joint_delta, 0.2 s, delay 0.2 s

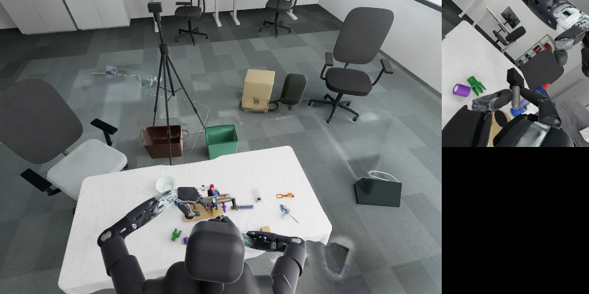R joints -53 -43 79 -96 4 -10 -48, 295 21 155, 20 98 -4, 65 -11 75, 11, tips 17 23 127, 21 66 145, 6 38 86, -11 34 83, -29 33 81. L joints -65 44 -47 -91 -8 -30 -27, 335 37 241, -19 -56 -81, 43 -79 44, 27, tips -34 10 128, -33 69 145, -11 34 84, 6 36 82, 22 39 80. Camera -67 -34 1186, 63 -3 -78, -5 -100 0

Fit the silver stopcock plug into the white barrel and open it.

R663544368417370528460489i500501500 L499500499501500499500507t500500500i500500500
